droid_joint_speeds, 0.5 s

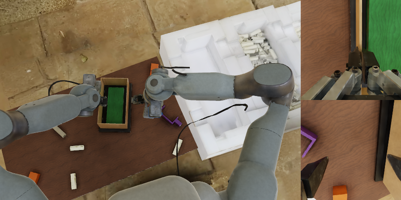R joints 17 51 -77 99 -20 5 -56, 451 -88 245, 14 16 -98, 30 93 20, 85. L joints 137 69 -68 -94 -148 19 -29, 511 94 261, 24 -8 -97, -31 -95 0, 3. Camera 98 -5 1447, 29 -9 -95, -29 -96 0

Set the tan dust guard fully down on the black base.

[0.00, 0.00, 0.00, 0.00, 0.00, 0.00, 0.00, 0.15, 0.06, -0.01, -0.03, 0.04, 0.05, 0.00, -0.01, 1.00]
